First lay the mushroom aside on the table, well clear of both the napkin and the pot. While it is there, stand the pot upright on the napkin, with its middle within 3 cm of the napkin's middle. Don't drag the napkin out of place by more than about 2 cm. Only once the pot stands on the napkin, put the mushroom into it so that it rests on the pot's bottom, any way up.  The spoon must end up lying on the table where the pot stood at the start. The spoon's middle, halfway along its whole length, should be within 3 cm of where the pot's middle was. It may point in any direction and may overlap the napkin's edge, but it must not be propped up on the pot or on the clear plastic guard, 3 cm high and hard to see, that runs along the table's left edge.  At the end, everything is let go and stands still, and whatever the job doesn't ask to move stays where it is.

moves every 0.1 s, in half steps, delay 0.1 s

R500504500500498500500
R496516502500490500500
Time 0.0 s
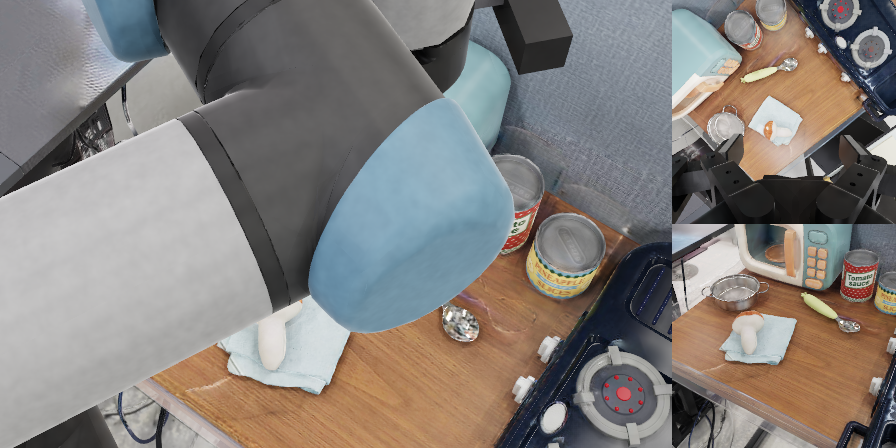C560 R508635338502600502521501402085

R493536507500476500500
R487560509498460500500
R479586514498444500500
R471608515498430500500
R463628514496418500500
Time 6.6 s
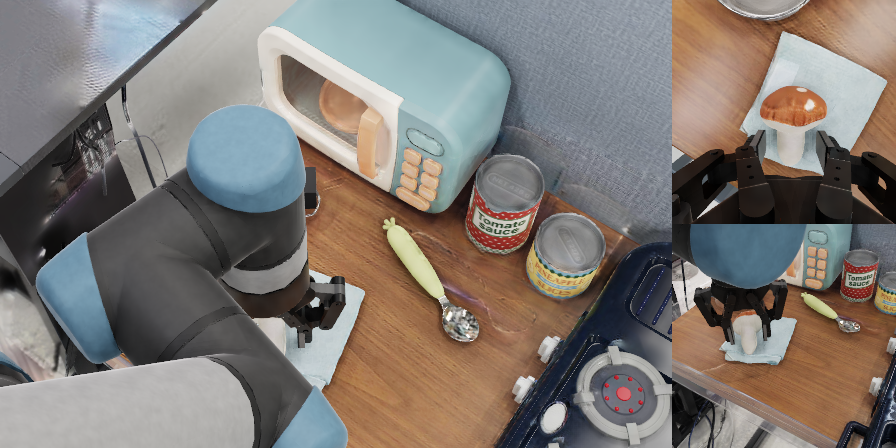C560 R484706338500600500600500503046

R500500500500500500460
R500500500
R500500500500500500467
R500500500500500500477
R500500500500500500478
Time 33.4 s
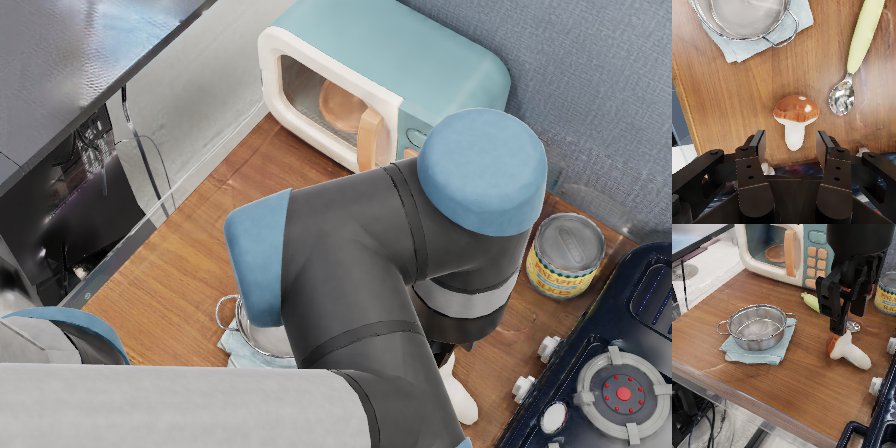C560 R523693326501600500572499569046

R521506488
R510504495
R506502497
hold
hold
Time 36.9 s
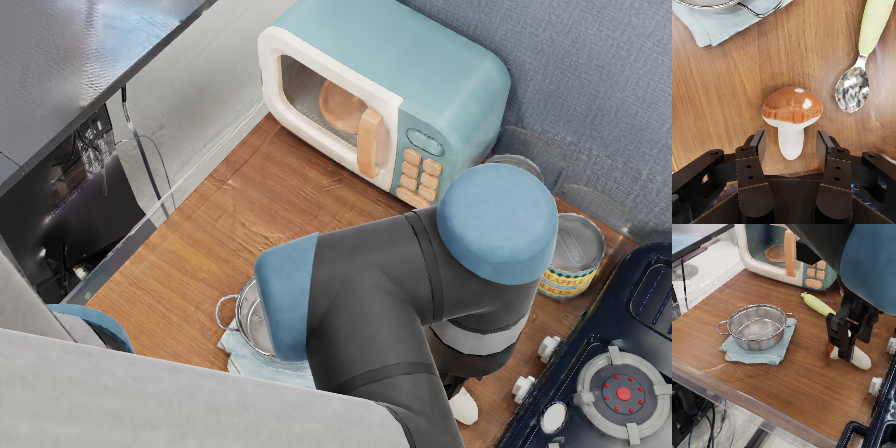C560 R525705325501600500574499567046

R500512498
R500512498
R500510498
R500510498
R500510498
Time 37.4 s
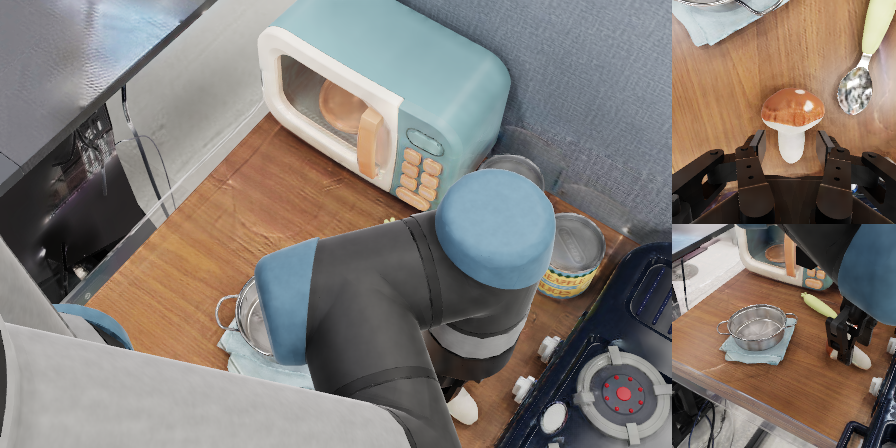C560 R525707325501600500574499567046

R500510498
R500510498
R500510500
R502510500
R502510500
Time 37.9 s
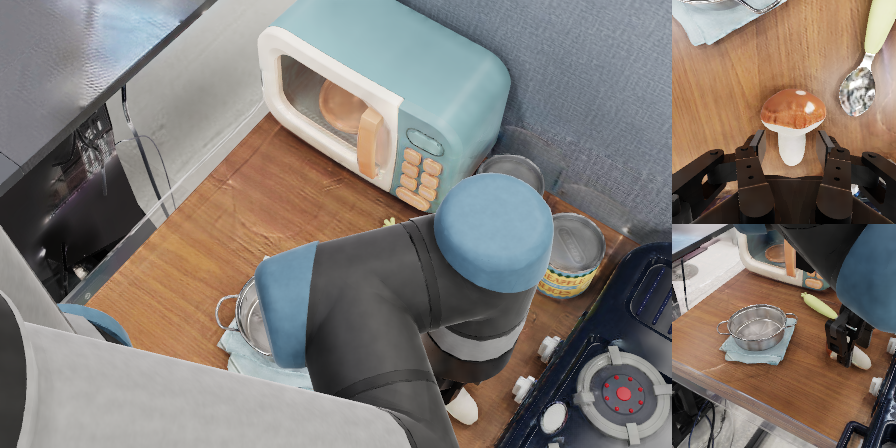C560 R525708325501600500574499567046

R502508498
R500506498
R500504498
R500504498
hold
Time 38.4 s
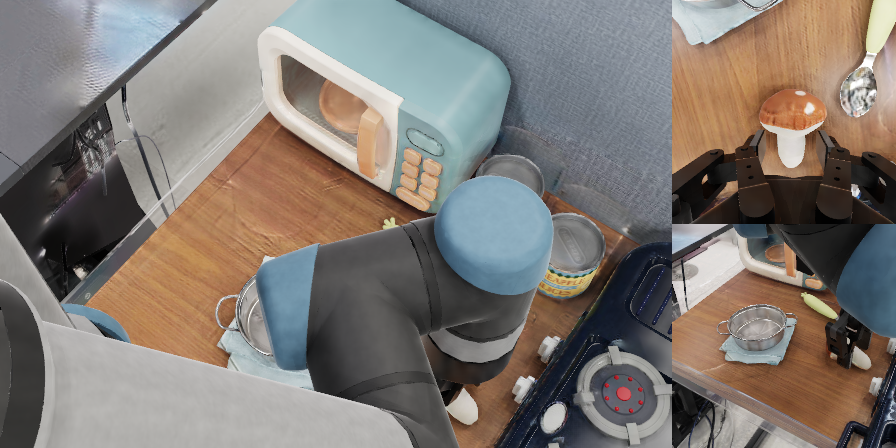C560 R525709325501600500574500567046

hold
hold
hold
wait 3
R500500500500502500460
R500500500500502500460
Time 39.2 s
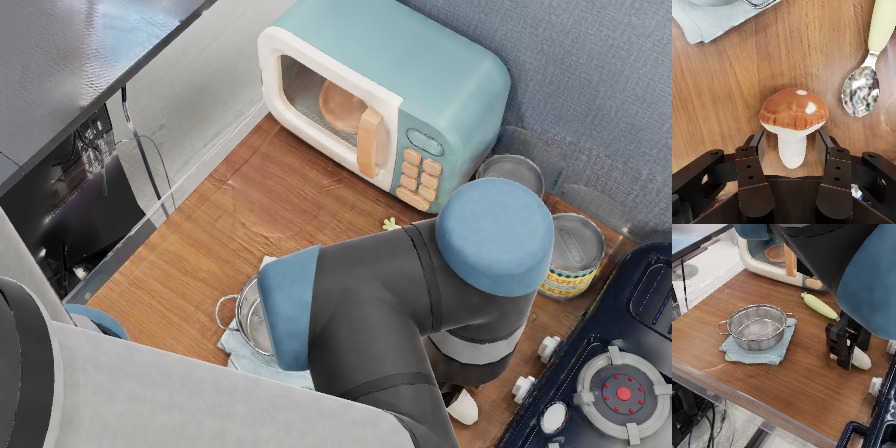C560 R525709325500600500574500567046

R500500500500502500460
hold
R500500500500500500467
R500500500500500500477
R500500500500500500478
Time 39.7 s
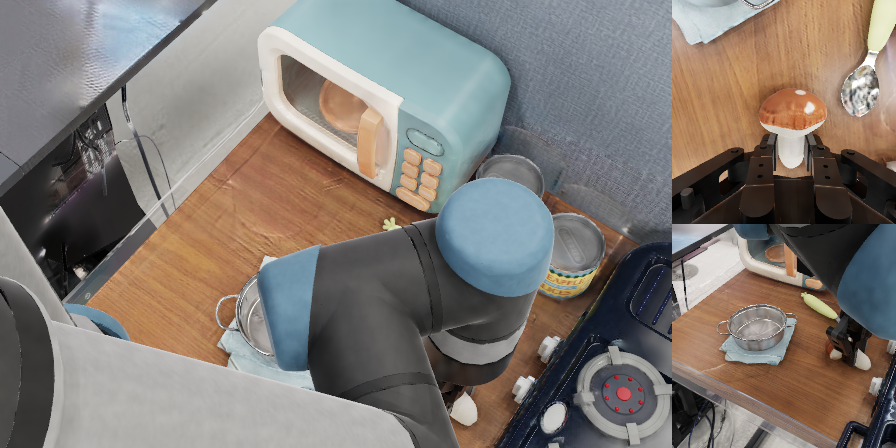C560 R525709325500600500574500567022

R500500500500500500479
R500500500500500500479
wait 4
R500488500
R502476500500500502490
R502464500
R504456502
R504450502
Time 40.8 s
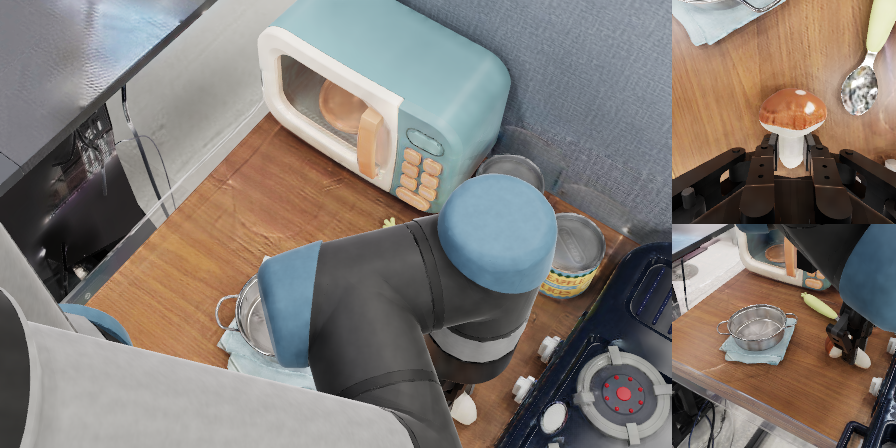C560 R525707324500600499575501567020

R504448502
R504446502
R504456502
R504454502
R504454502
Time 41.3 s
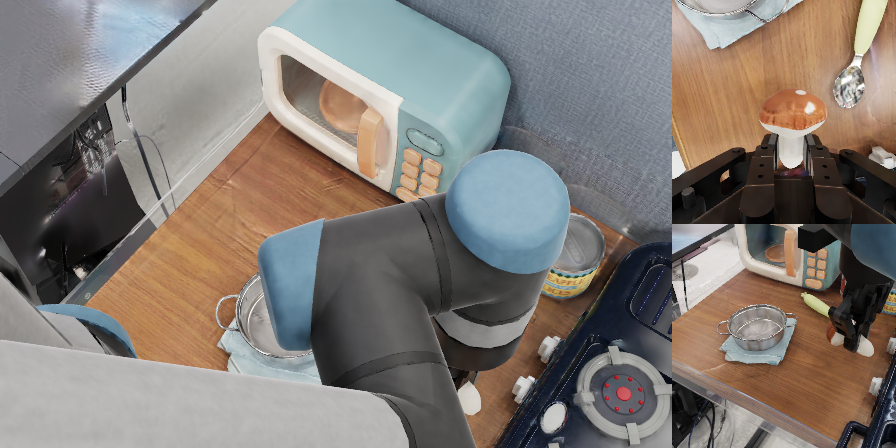C560 R525701324499600499575501567020

R504456502
R504466502
R504476502
R504484502
R504490502
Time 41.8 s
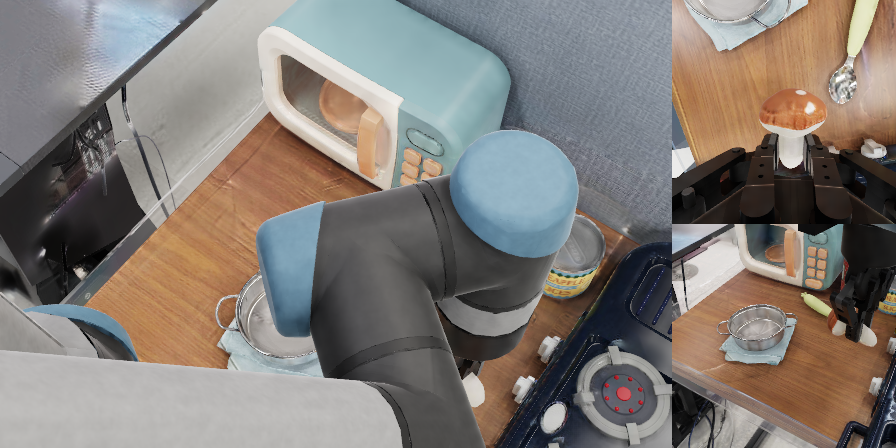C560 R525696324499600499575501567020

R502492504
R502494502
R502496502
hold
hold
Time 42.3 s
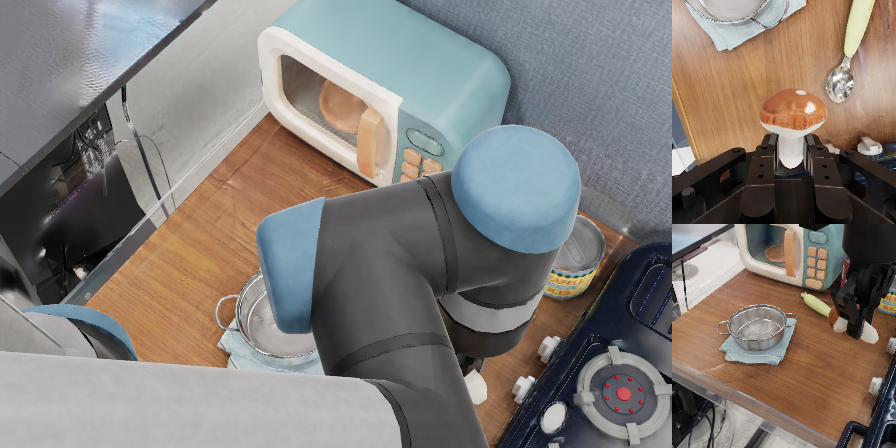C560 R525694325500600500575501567020

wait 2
R488502505
R477502510500502500490
R467502515
R465502516
R461504516500504500490
R457504516
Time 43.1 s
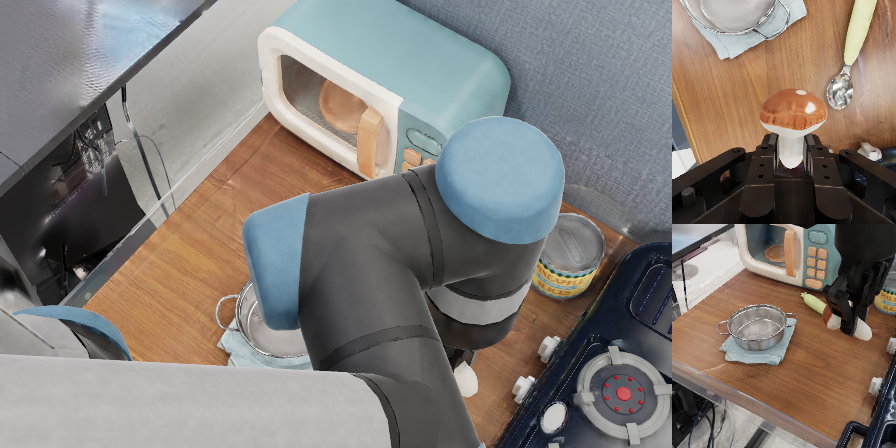C560 R523694326500600500575500566020

R454504519500506502490
R454504519
R452504519
R452504519500504502490
R450504519500504500490
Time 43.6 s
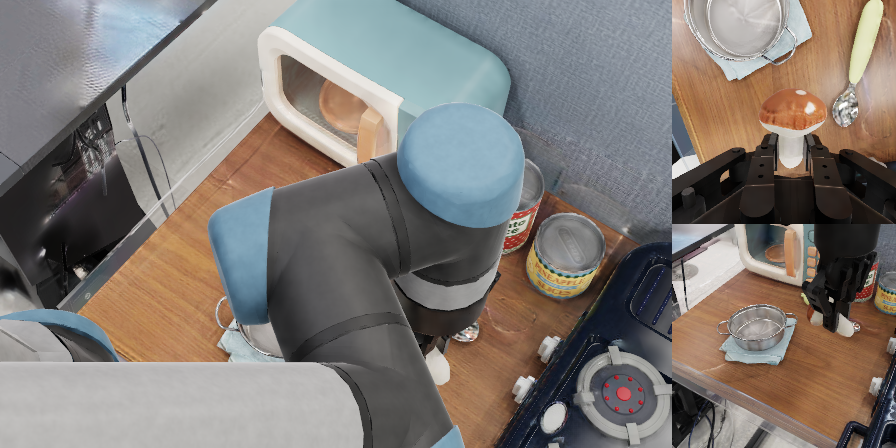C560 R517694329500600500576500565020

R452504519
R450504519500506500490
R449504517
R449504517
R451504517500506502490
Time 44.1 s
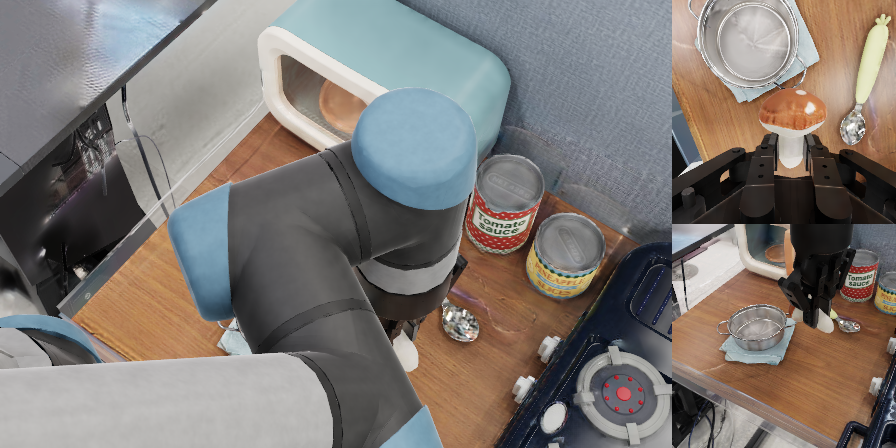C560 R511694332500600500578499563020

R451504517
R452504519
R450504519498506502490
R452504519
R450504519
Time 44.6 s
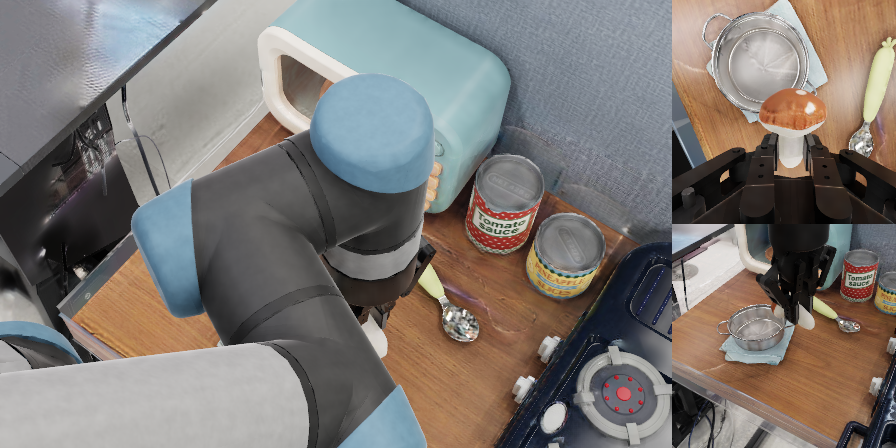C560 R504694335500600501579500561020

R449504517500504500490
R449504517500504500490
R451504517
R453508517500506500490
R453512517
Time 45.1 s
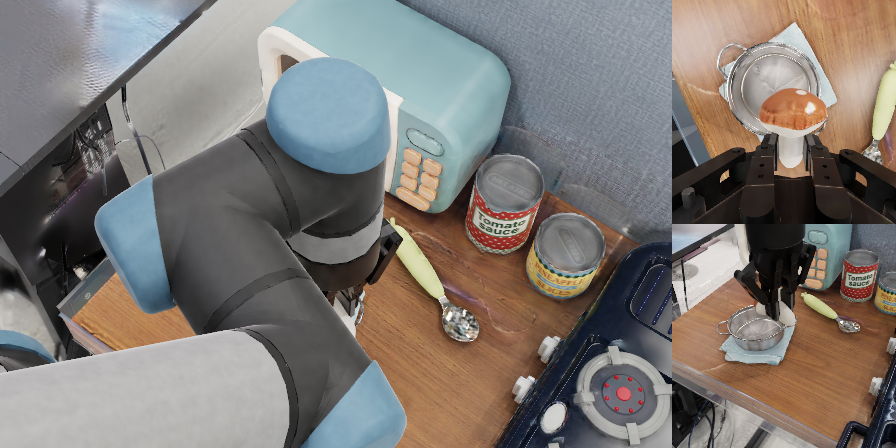C560 R497694338500600501580500560020

R453516517
R459518514
R469528509
R479536506498502502490
R484544502
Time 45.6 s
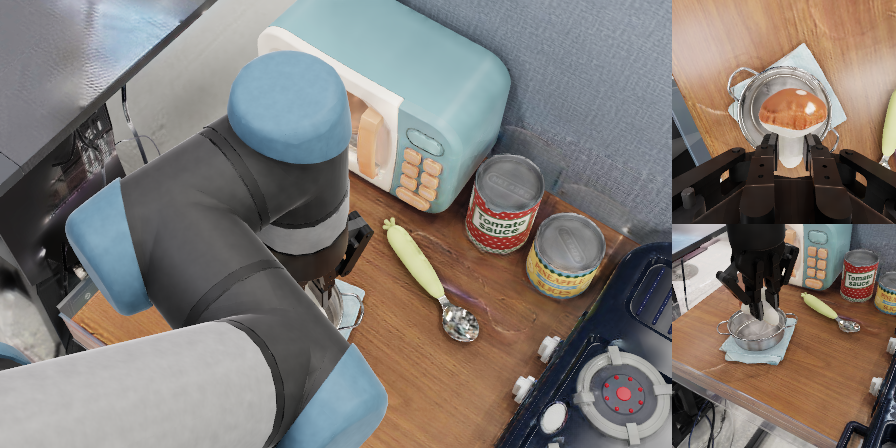C560 R491696341500600501581499558020

R490548501
R492550499
R494552499
R494542497
R494532497
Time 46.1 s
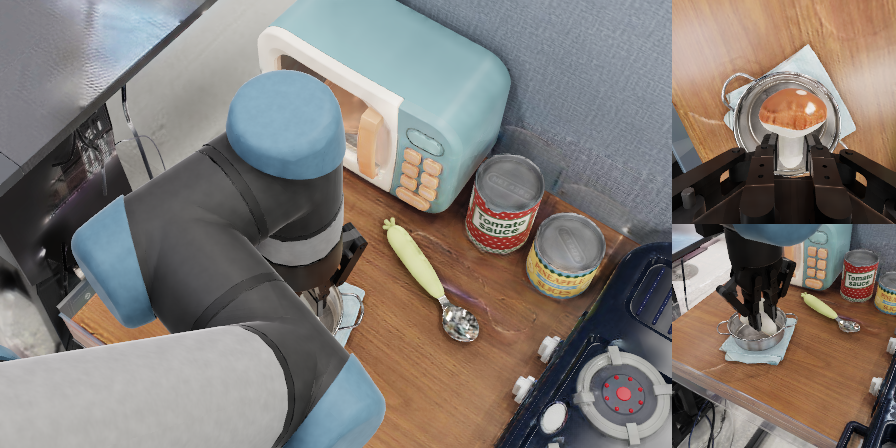C560 R491702342500600501582500558020

R496520496
R496514496500502500514
R496508496500502500513
R496506496500502500513
R496506496500500500513
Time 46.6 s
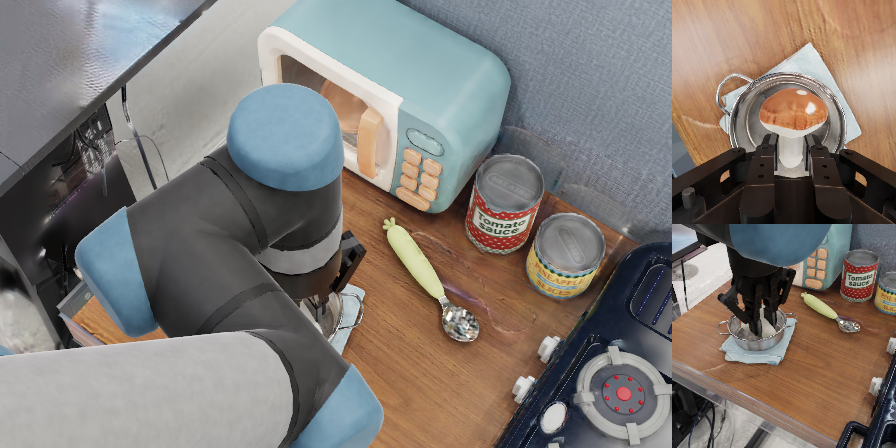C560 R490705342500600501582500558023

R496504498498500500508
hold
hold
hold
hold
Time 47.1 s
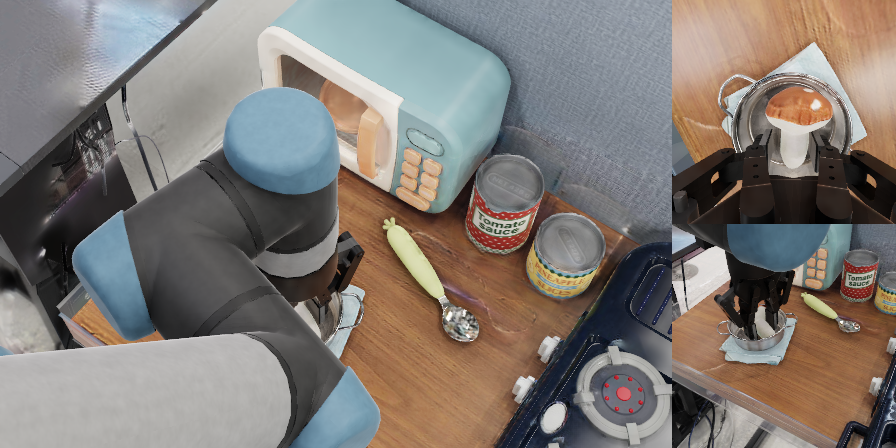C560 R490706341500600500582500557033

R502498502
R504496502
R504498502
R502486502
R502474500
R502464500
R502468500
R502464500
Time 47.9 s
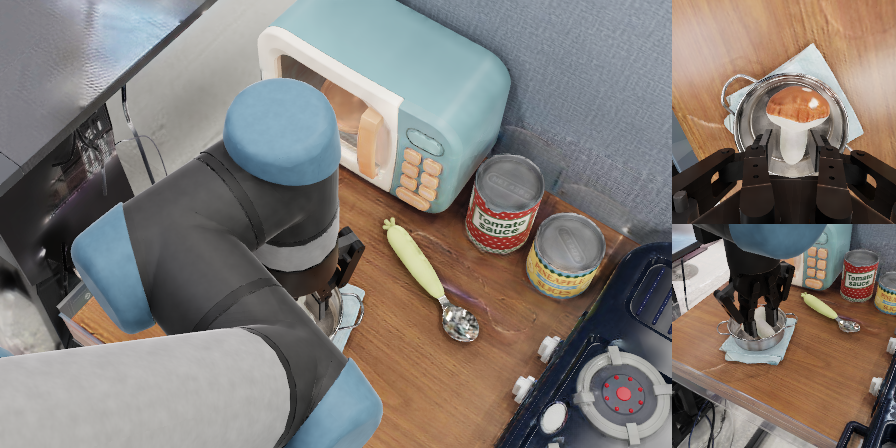C560 R490703341500600500582501557033

R502460500
R502456500
R500452500
R500456500
R500456500502500500509
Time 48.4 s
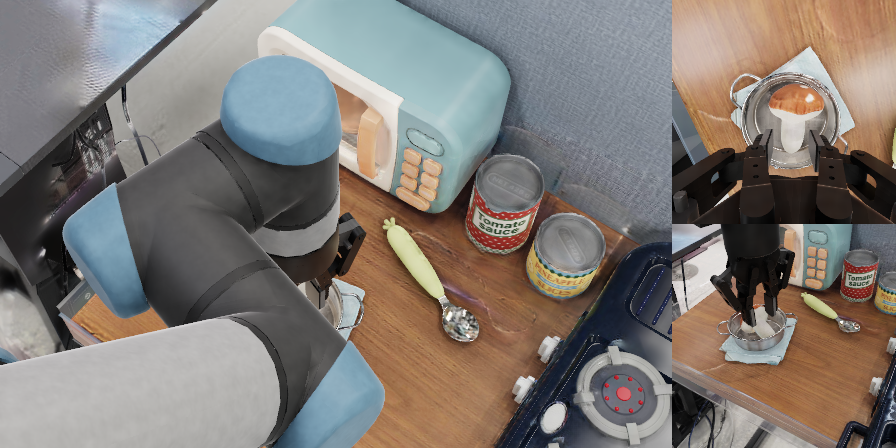C560 R490697341500600500582501557033

R502454500502500500509
R502456500502500500509
R502466500502500500509
R500478500
R500488500
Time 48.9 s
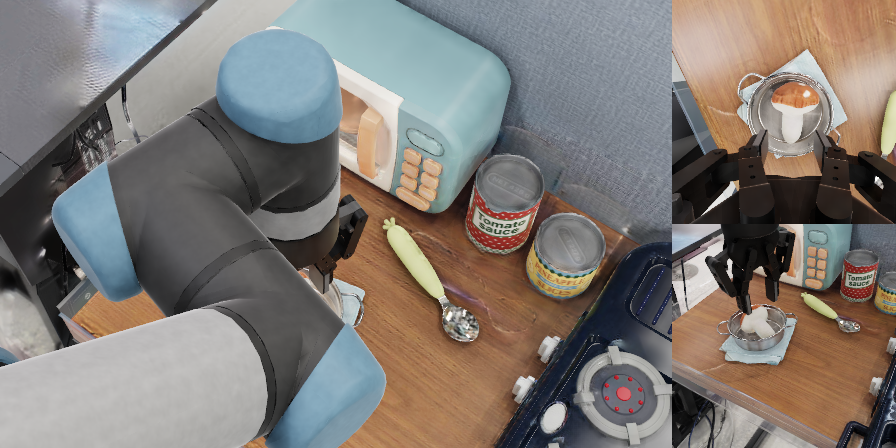C560 R490691341500600500582500558042

R500494500
hold
hold
hold
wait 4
R513502507500502498500
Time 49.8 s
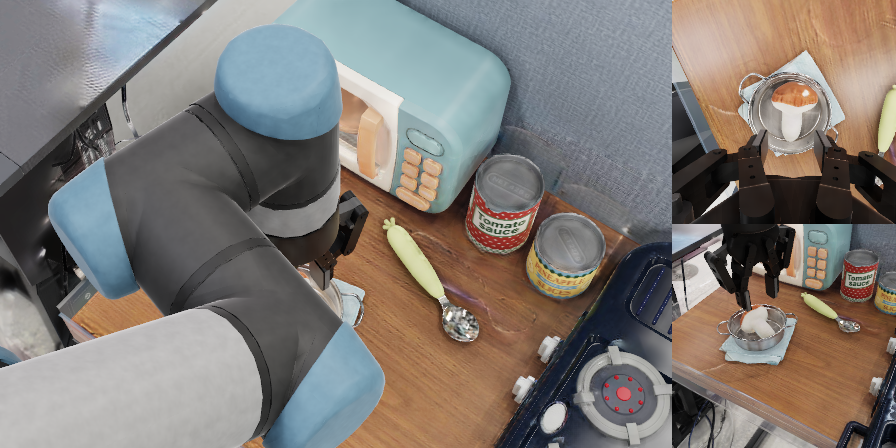C560 R490690341500600501582500557042

R545506524505504491500
R589512545510506483500
R631516563517510472500
R656520573521512466500
R660520571521512466500
R632518555517510470500
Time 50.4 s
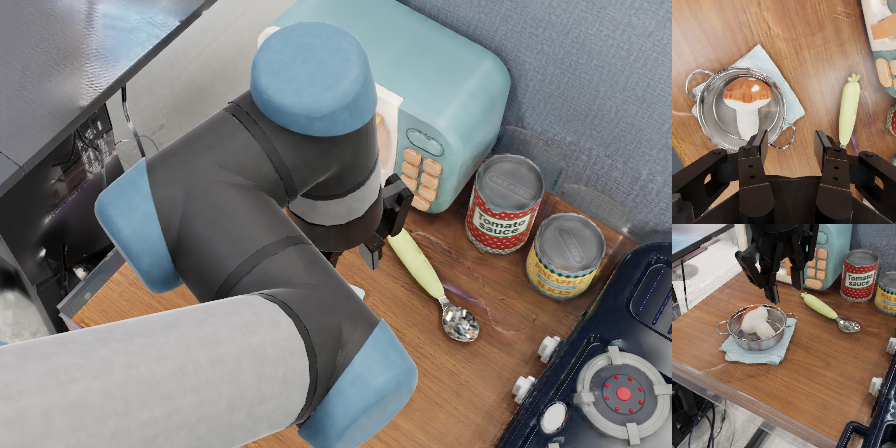C560 R503692348510599507583488554042

R592512537512508479500
R556508521507506487500
R529504511503504494500
R515502505
R508502503
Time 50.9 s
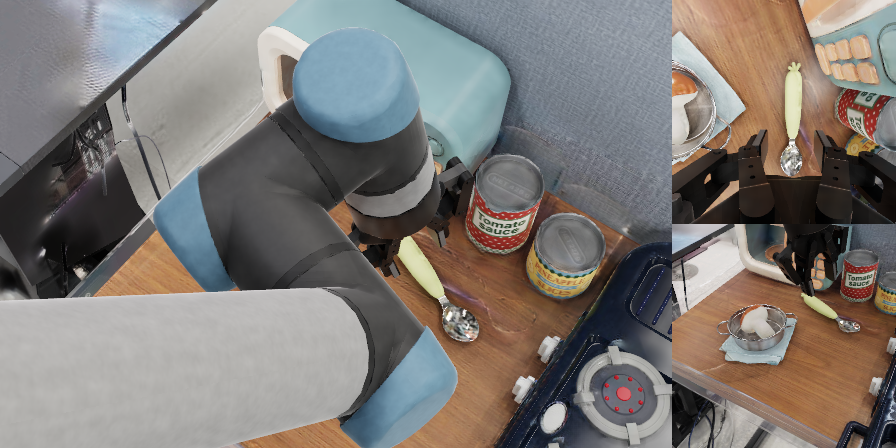C560 R517693354520597512583476550042

R504502502
hold
hold
hold
hold
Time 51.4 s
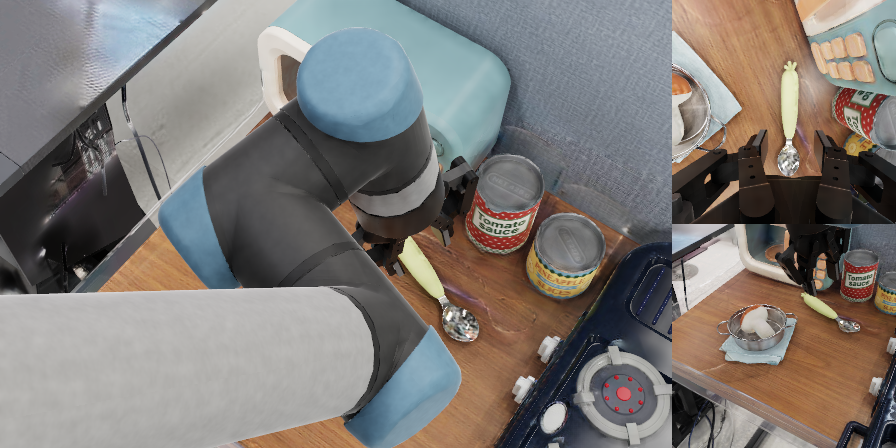C560 R518694354521597512583476549042

hold
R498510504
R497520510
R497530514
R498532516
R497534514500498500493
R497534512500498500493
R497534510500498500493
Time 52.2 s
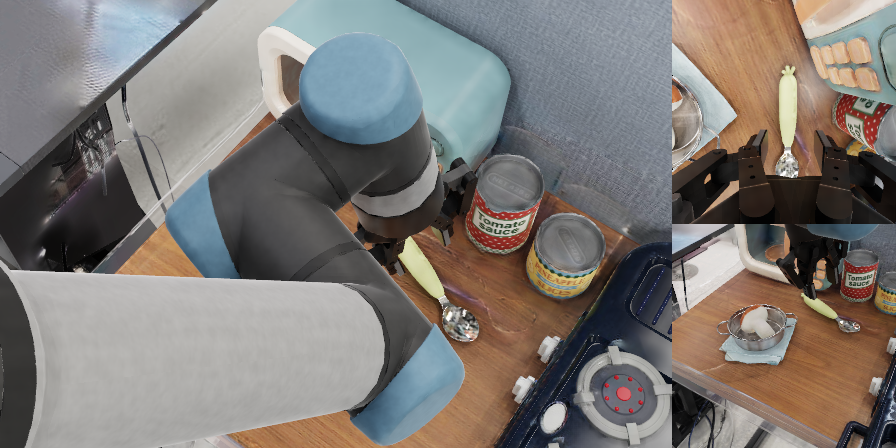C560 R518697356521597512583476549042

R497534510
R497532508
R495530509
R495526507
R494520505
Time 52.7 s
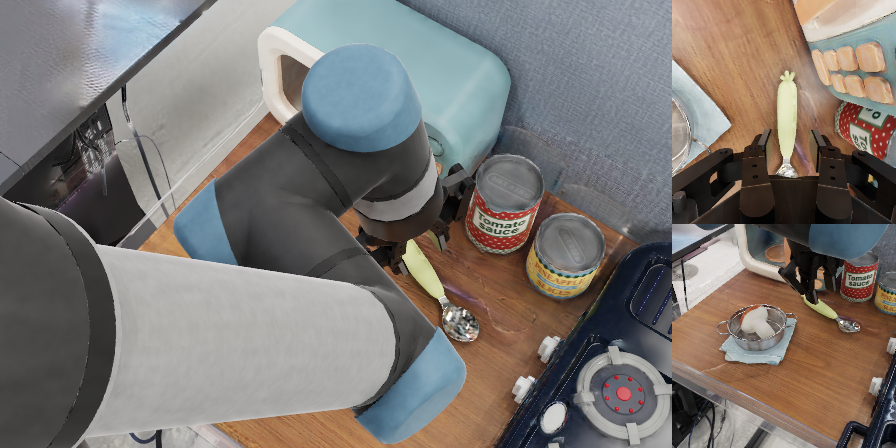C560 R518701358521597513583475550035

R496518502
R496518500
R496518500
R496518500
R496518500
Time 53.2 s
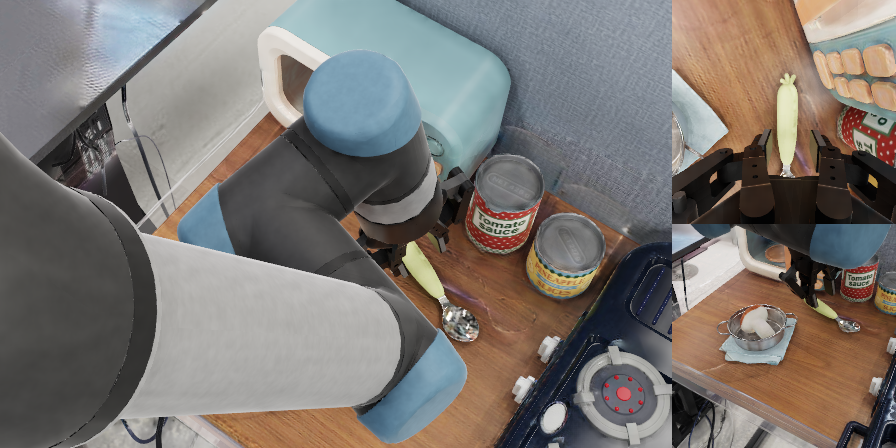C560 R519704359521597513583475550035

R498516500
R498516498
R498514498
R496512498
R496512498
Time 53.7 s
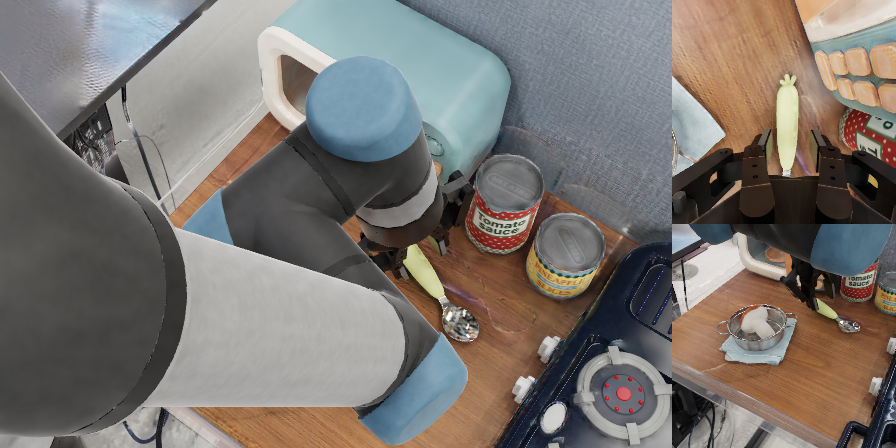C560 R519706359521597513583475550035

R496512498
R496512498
R496512498
R498512498
R498512498
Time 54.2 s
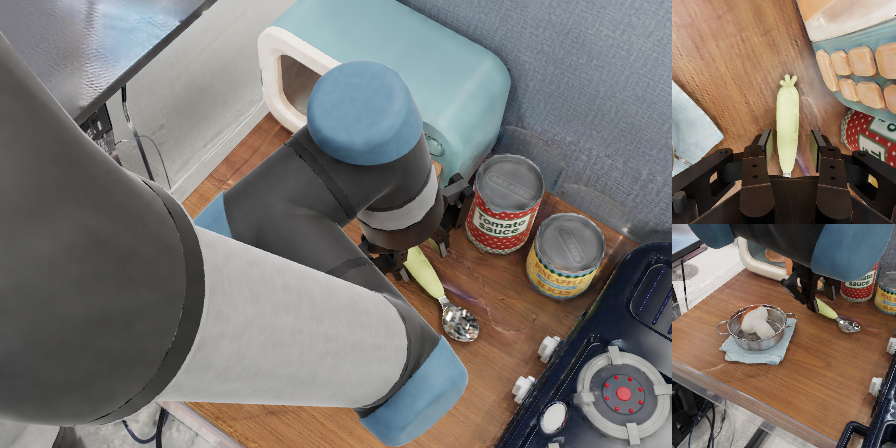C560 R519707359521597513583475550035

R498512498
R496512498
R496510498
R496508498
R496506498
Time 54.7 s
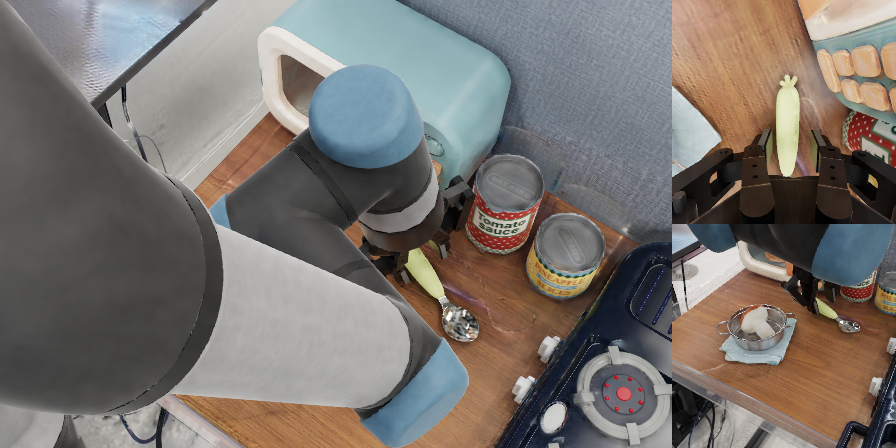C560 R519708359521597513583475550035

R496504496
R496504496
R496502498
hold
hold
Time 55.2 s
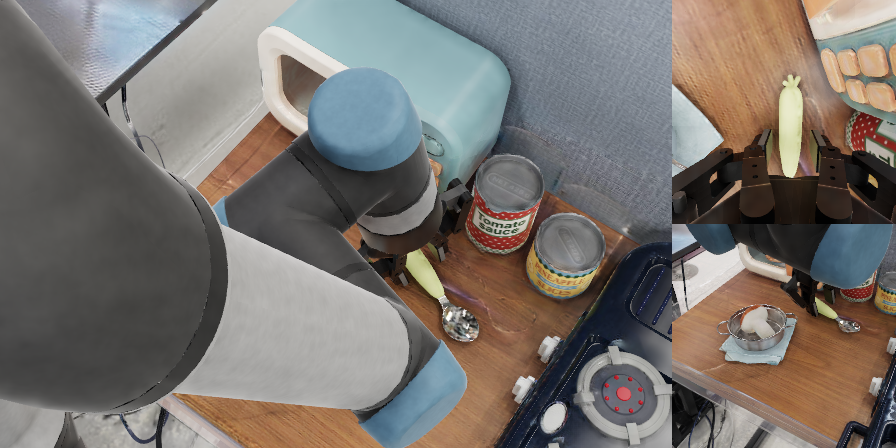C560 R519709359521597512583476550035

hold
hold
R500500500500500500465
R500500500500500500465
R500500500500500500465
hold
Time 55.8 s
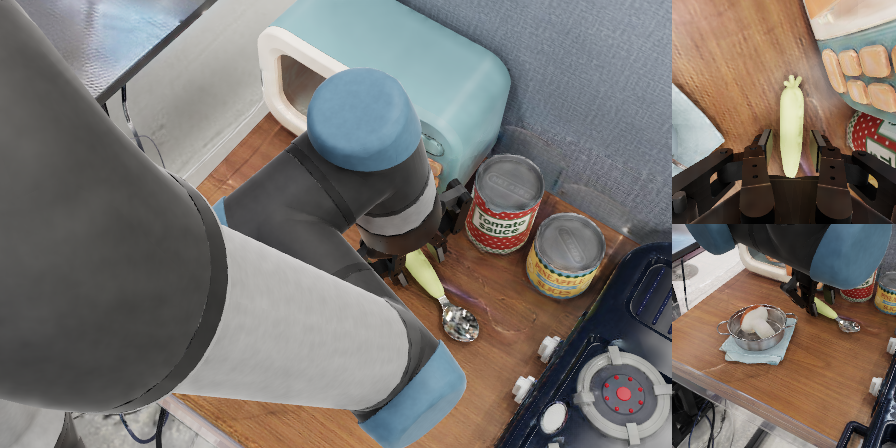C560 R519709359521597512583476550028

R500500500500500500478
R500500500500500500481
R500500500500500500481
R500500500500500500481
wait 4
R498488498
R498476498
R496464496
R496466498
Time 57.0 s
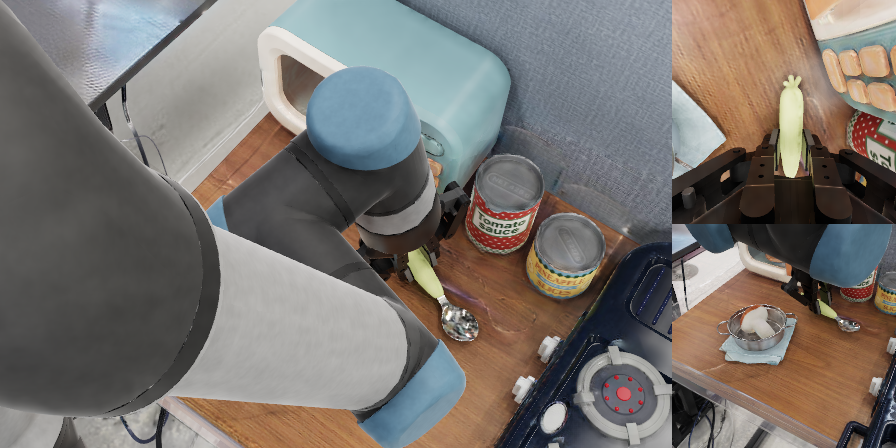C560 R518708359521597512583476550020

R496460498
R496458498
R496456498
R498464498
R500472500
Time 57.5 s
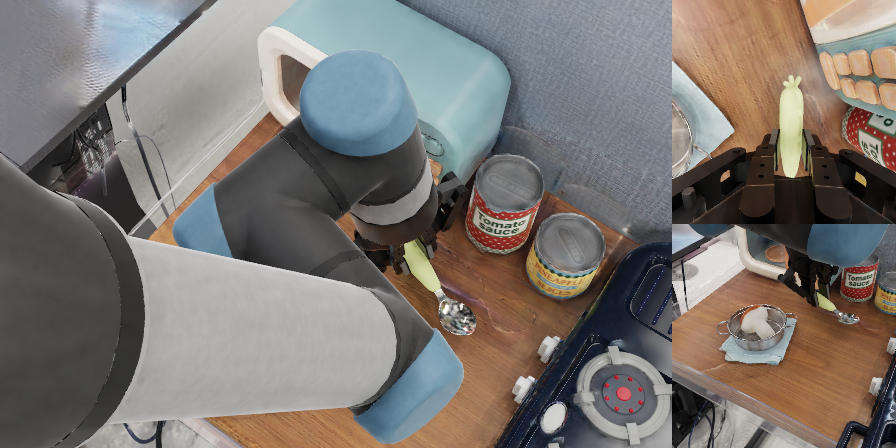C560 R517703358520597512583476550020

R500482502
R502488502
R502492502
R504494502
R504494502
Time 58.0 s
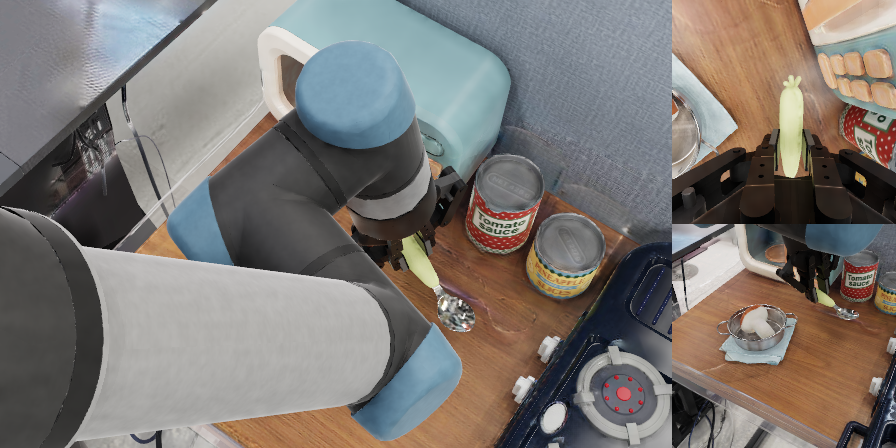C560 R517701358520597512583476550020

R504496502
R502498502
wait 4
R492502503498494502490
R482502506496488504490
R473502509497480506490
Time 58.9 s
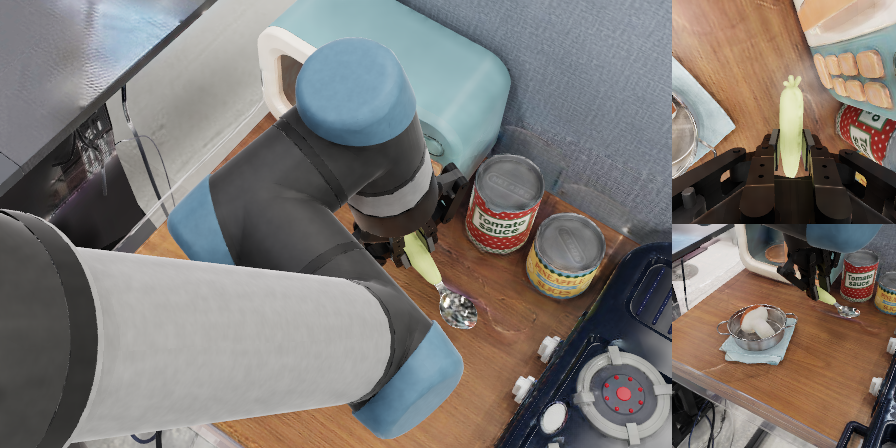C560 R517700358521597512583476550020

R467502511497474506490
R463500514497470506490
R461500516497468506490
R459500516496466504490
R459500516496466504490
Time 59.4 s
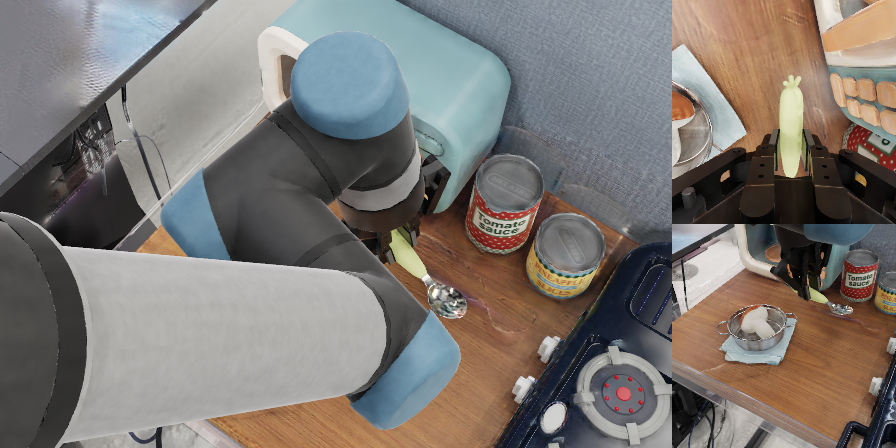C560 R513700360516598513577479561020

R457500516496466504490
R457500516496466504490
R459500516496466504490
R459500516494466505490
R459498516494466505490
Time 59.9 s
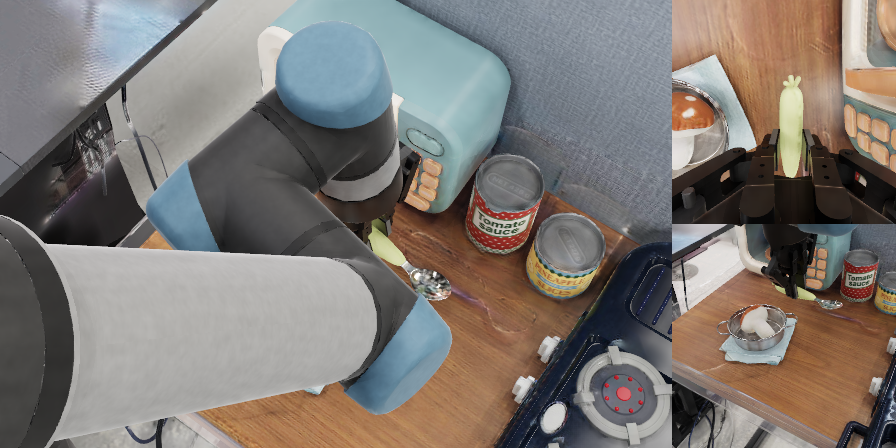C560 R507701362512598513565482574020

R459498514494466505490
R459498514494466505490
R459500514496464504490
R457500516496464502490
R457500516496464502490
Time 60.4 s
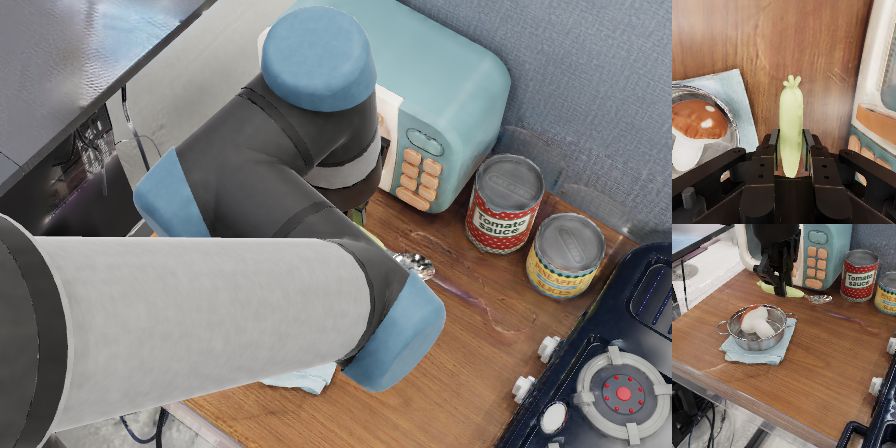C560 R501701364507599512552486584020

R457500516494466503490
R459500516494466503490
R459500514494466503490
R459502514494466503490
R459502514494466503490
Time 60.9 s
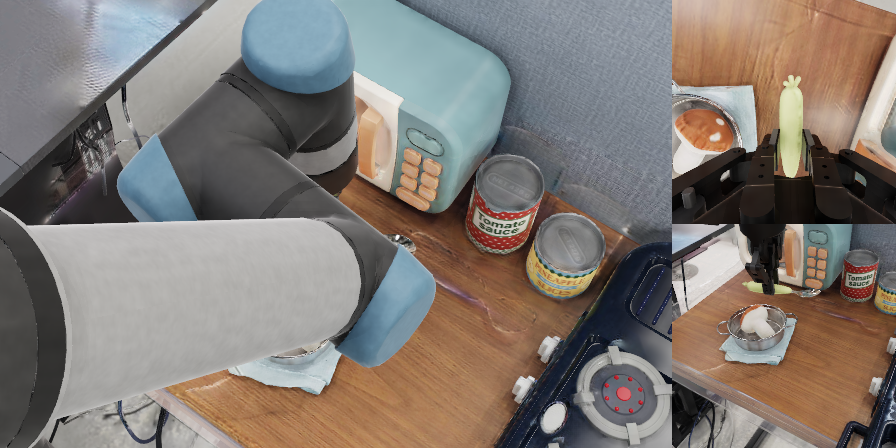C560 R495700367504599511536488592020

R459502514494466503490
R457502514494466503490
R457502514494466503490
R457502514492466503490
R459502514492466503490
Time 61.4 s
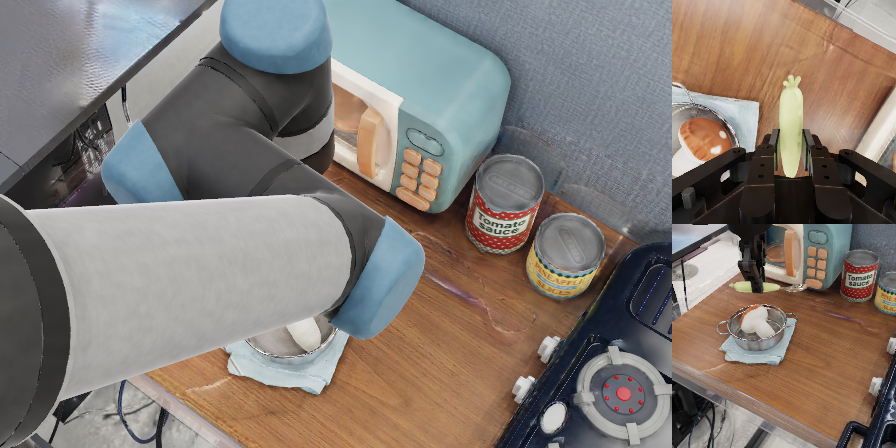C560 R489700369502600509520491598020

R459502514492466503490
R459502514494466501490
R459504514494466501490
R459504512494466501490
R459504512494466501490
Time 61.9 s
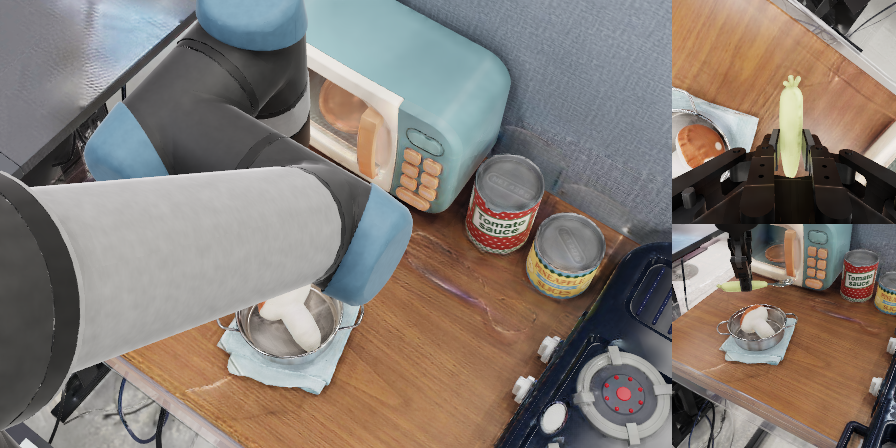C560 R483700371500600505503495600020

R459502512492466501490
R459504512492464501490
R459506514492464501490
R463518512494468499490
R467526511494472499490
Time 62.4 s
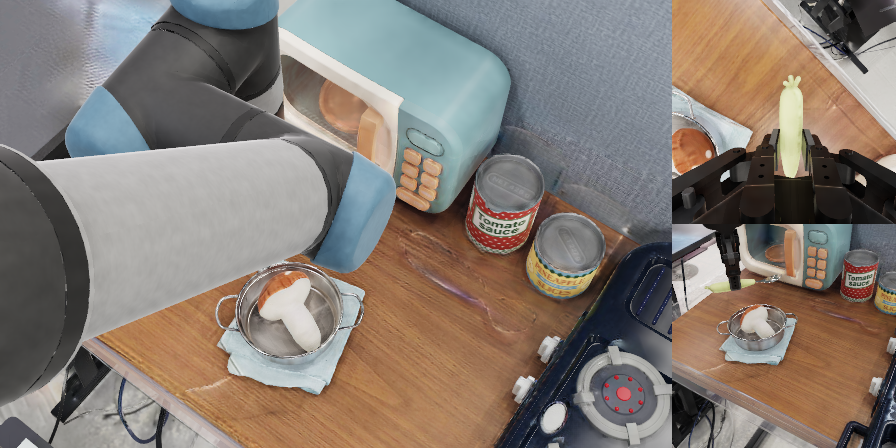C560 R477701373499600502485498599020

R471532509496476498490
R479540506496482500490
R486544503498488500490
R492540501498492500490
R494530499
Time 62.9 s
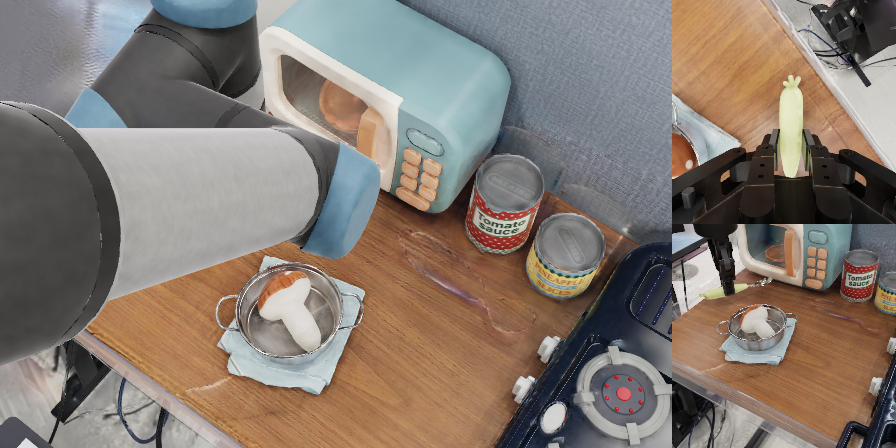C560 R474705375500600500475500597020

R496520496
R496514496498498500519
R496510496500500500519
R498508496500500500519
R498506496500500500519
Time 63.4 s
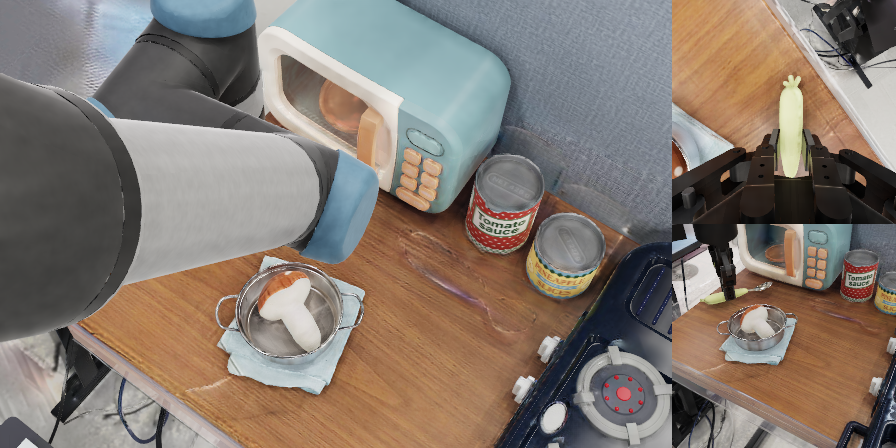C560 R473708375500600500473500596023

R498504496500500500513
hold
hold
hold
hold
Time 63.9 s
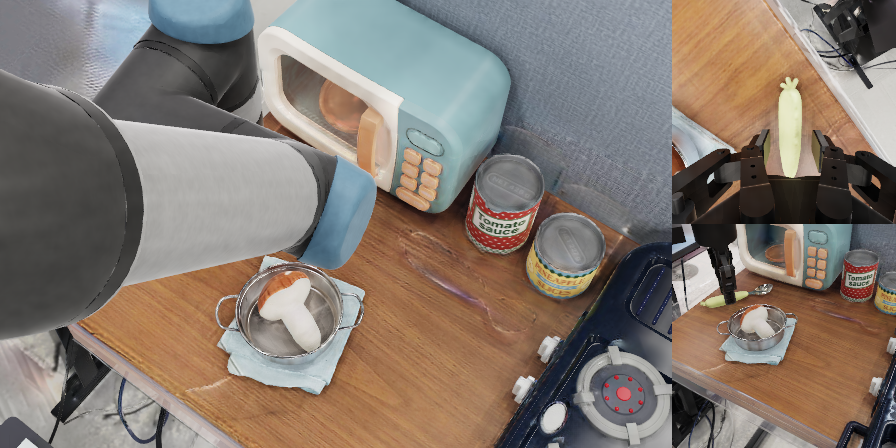C560 R473708374500600500473500596038

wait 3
R500486502
R500474502
R502462502
R502458502
R502454502500500500513
R500452502500500500513
R500450500500500500513
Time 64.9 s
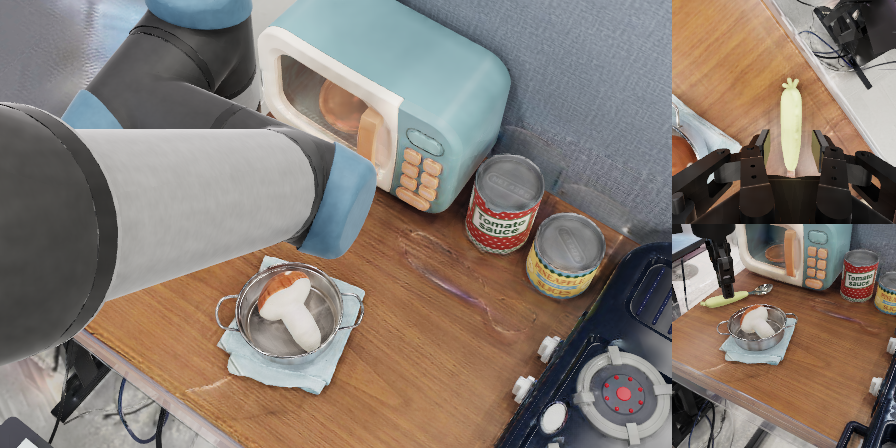C560 R473704374500600499473500596038

R500448500500500500512
R500446498
R500446498
R500456500
R498456498502500500522
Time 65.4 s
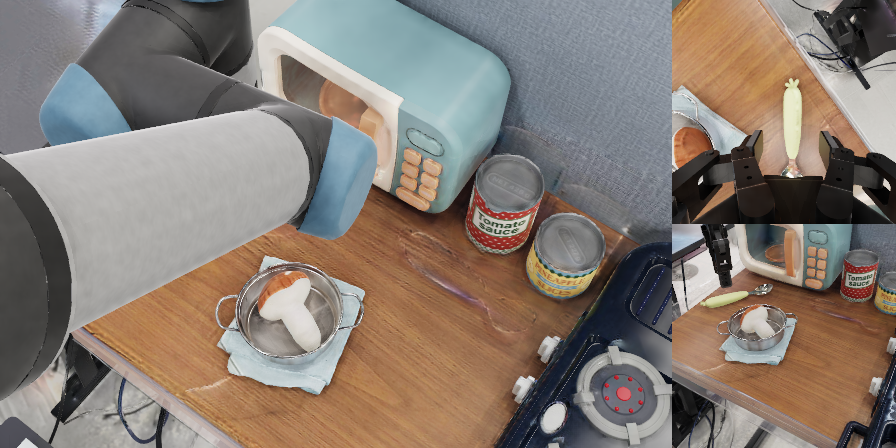C560 R473697373499600499473501596051

R498456498502500500522
R498452496502500500522
R496450496502500500522
R496448496500500500509
R496454496
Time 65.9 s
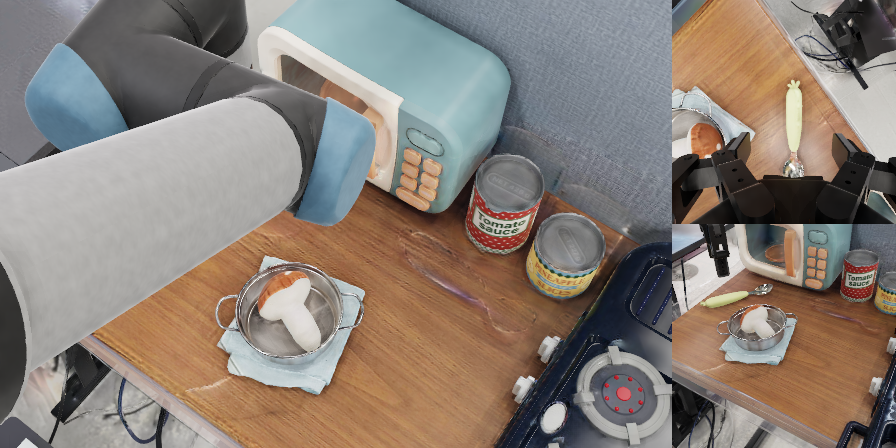C560 R472691373499600499473501596073

R496454496500500500512
R496452496502500500512
R496450496502500500512
R498460496502500500512
R498470498
